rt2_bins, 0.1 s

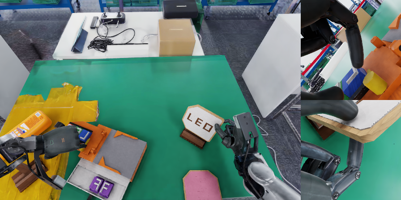R 461 -285 153, 57 77 -29, 72 -63 -27, 8, tips 65 132 53, 53 120 138, 33 95 74, 11 104 76, -11 113 68. L 405 247 101, 43 -8 -90, 5 100 -6, 25, tips 47 -127 87, 4 -131 147, -10 -96 73, -31 -98 75, -50 -97 68. Camera 153 -23 734, 59 -2 -81, -2 -100 1

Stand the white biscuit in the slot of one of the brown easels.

0 133 125 123 128 130 130 241 128 128 128 128 128 128 128 128 128 128 128 128 128 128 128 128 128 128 128 128 128 177 128 128 128 128 128 128 128 128 128 128 128 128 128 128 128
